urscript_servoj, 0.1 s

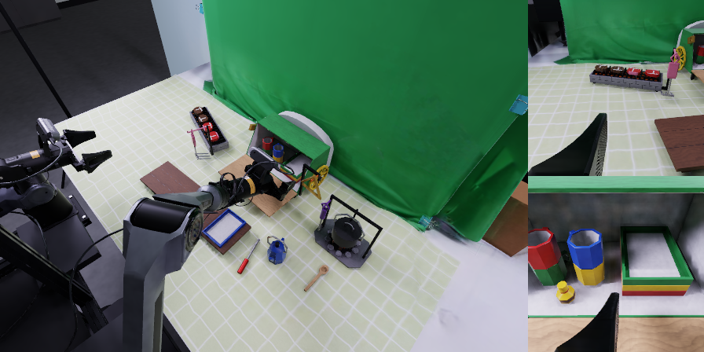R joints 34 127 -76 60 -36 -41, 530 -81 82, 92 0 -40, 1 -100 1, 84. L joints 4 0 2 -12 15 15, 181 297 168, 98 1 -19, 1 -100 -3, 100. Camera 125 -444 698, 45 48 -75, 74 -68 0
servoj([0.5998, 2.2218, -1.3251, 1.0509, -0.6264, -0.7083]) # right
rq_move(41) # right
servoj([0.0653, -0.0074, 0.0321, -0.2137, 0.2558, 0.2562]) # left
rq_move(0) # left

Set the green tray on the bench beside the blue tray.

servoj([0.6006, 2.2202, -1.3363, 1.0516, -0.6146, -0.7143]) # right
rq_move(39) # right
